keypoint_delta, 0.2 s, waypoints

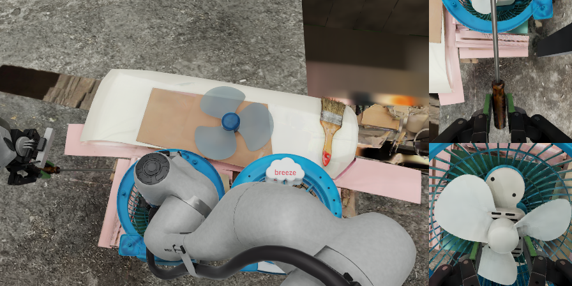R -115 1149 308, 1 100 3, 100 -2 8, 56. L -397 977 356, 30 95 -3, -12 0 -99, 19. Camera 1261, 0 92 40, 100 0 0

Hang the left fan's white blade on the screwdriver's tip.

R500499500543500503462500496 L500500500502500518497500481
